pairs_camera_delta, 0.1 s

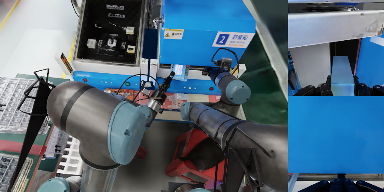R 343 -141 867, 4 -43 90, 100 6 -1, 0. L 149 -110 889, 52 -83 18, 1 -20 -98, 41. Camera 882, 2 -49 -87

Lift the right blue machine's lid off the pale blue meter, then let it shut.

R: position x=+0 y=-3 z=-3 rotation rx=+0.7 ry=+0.1 rz=+0.0 grip=-1 | L: position x=-2 y=+16 z=-4 grip=-40
